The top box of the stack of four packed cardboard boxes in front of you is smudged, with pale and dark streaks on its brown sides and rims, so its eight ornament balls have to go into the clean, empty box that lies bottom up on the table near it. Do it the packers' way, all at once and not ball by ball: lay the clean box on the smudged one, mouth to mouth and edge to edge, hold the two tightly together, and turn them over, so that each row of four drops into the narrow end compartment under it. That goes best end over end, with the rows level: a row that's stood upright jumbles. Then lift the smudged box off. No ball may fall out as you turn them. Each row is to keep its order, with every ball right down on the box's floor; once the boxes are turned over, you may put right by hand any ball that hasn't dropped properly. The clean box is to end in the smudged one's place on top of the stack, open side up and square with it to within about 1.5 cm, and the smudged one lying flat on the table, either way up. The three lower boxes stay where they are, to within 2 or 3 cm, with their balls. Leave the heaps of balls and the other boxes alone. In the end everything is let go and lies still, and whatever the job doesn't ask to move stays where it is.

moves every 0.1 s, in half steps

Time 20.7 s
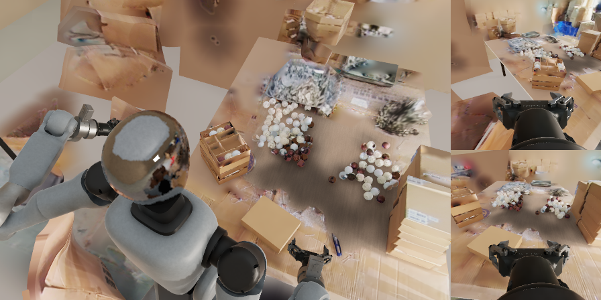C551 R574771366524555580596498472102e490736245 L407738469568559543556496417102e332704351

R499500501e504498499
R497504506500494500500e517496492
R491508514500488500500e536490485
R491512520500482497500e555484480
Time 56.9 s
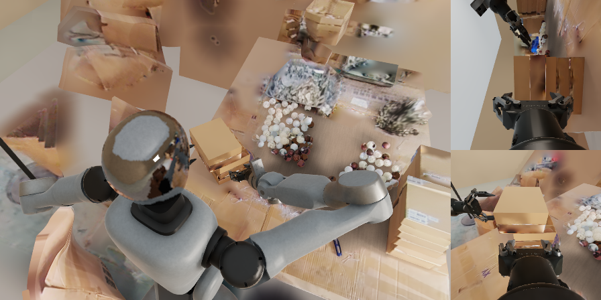C551 R509773448463562569588499547071e586667349 L466772469589500546500600500101e338726384

L521494510500498500500
L517492509
L518496507
L522500512
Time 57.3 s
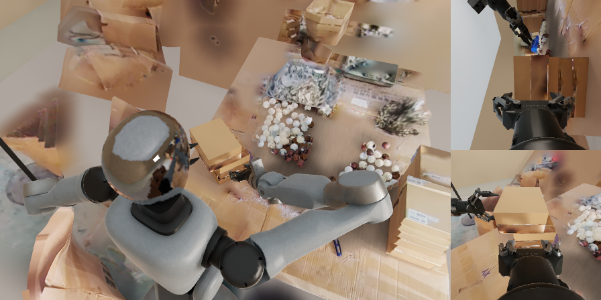C551 R509773448463562569588499547071e586667349 L471771471588500547500600500101e340729385

L524498516
L524500516
L524500516
L524500516
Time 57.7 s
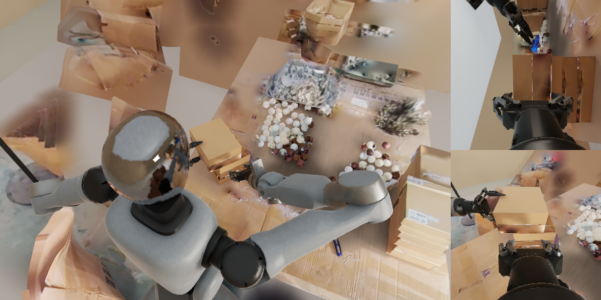C551 R509773448463562569588499547071e586667349 L476771474588500547500600500101e342733387

L521502516
L511502509500500500460
L501502504500500500460
L499502501500500500460
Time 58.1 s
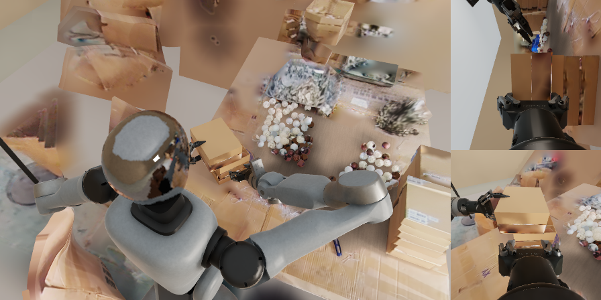C551 R509773448463562569588499547071e586667349 L478771475588500547500600500089e344735388

L499500501500500500460
L499500501500500500460
L499500501500500500460
L499500501501500501460
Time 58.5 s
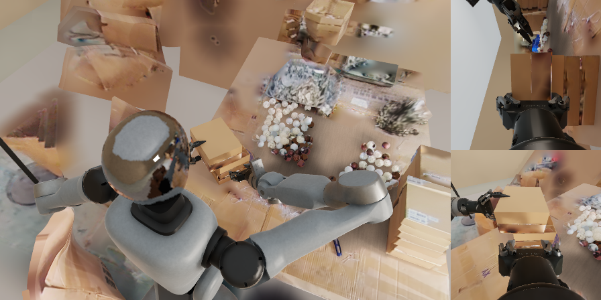C551 R509773448463562569588499547071e586667349 L478771475588500547500600500091e344735388

L499490501
L499480501
L501450501
L504422499
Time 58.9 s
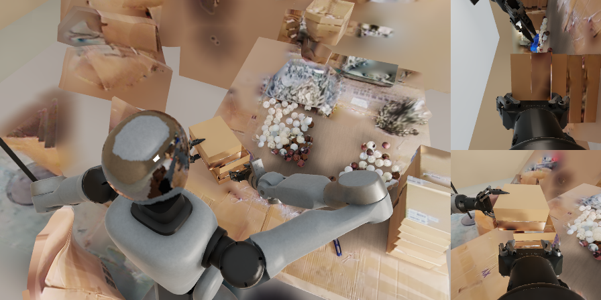C551 R509773448463562569588499547071e586667349 L477766476588502548499600499091e342731389

L506398497
L506394494
L506426494
L507462493
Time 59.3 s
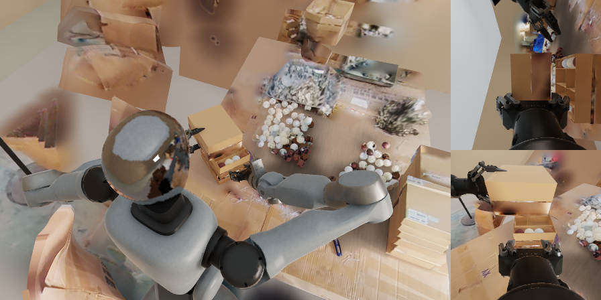C551 R509773448463562569588499547071e586667349 L478751476588500547499600500091e338725390

L503490497
L501490499
L501492499
L503492497
L504492499
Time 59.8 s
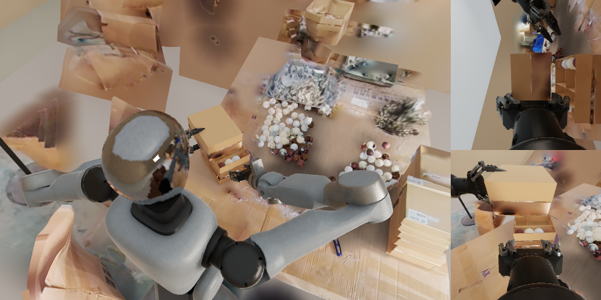C551 R509773448463562569588499547071e586667349 L478751475588501547499600500091e338725390

L504492499
L501494499
hold
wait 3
L500498500485500493490
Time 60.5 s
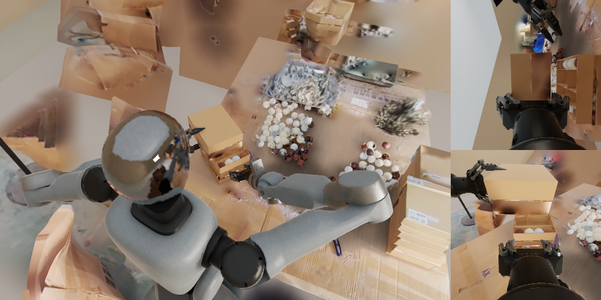C551 R509773448463562569588499547071e586667349 L478750475588500547501600498091e338725390

L500500500471500484490
L501500499454500475490
L500502500440500467490
L500498500427500459490
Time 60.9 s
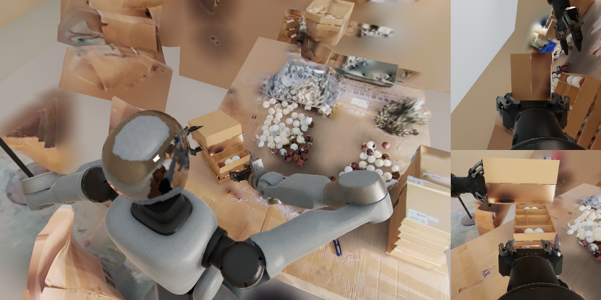C551 R509773448463562569588499547071e586667349 L478750475588500547521589460091e339727388

L499500501416500454490
L500498500412500452490
L500500500410500451490
L500498500409500449490e513528476
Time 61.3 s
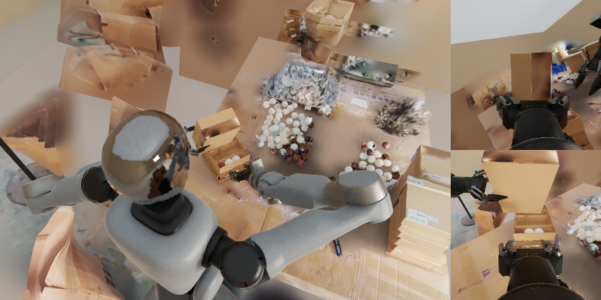C551 R509773448463562569588499547071e586667349 L478749475588500547543541420091e340729386

L499500501409500449490e517534472
L500498503410500451490
L500500503410500451490
L499498501409500449490
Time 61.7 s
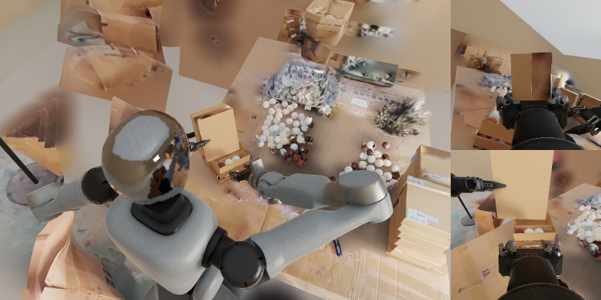C551 R509773448463562569588499547071e586667349 L478749475588501548542454422091e344736380

L499498501409500449490
L499496501413498451490e533544462
L499498501417498452490e536544459
L500496500430500459490
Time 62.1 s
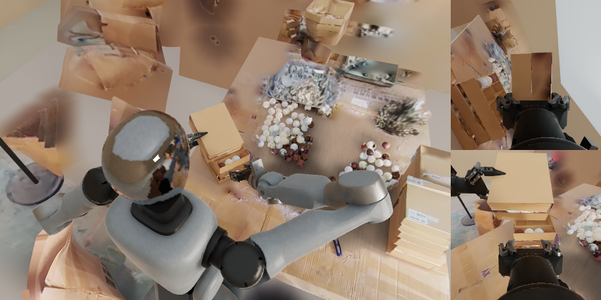C551 R509773448463562569588499547071e586667349 L478749475588501548517406470091e349743373

L499496504442500467490
L499496504456498475490
L500500503469498483490
L500508500485500490490
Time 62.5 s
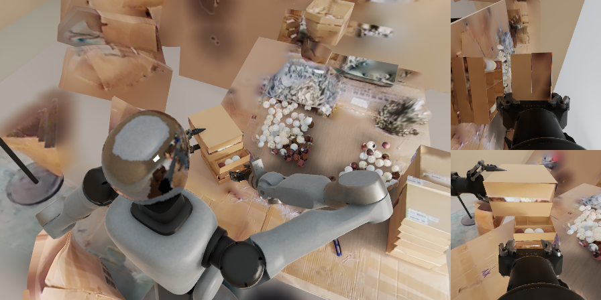C551 R509773448463562569588499547071e586667349 L478750476588501548501400499091e351745371

L500518500e494496508
L499530501e494494511
L499534501
L499534501
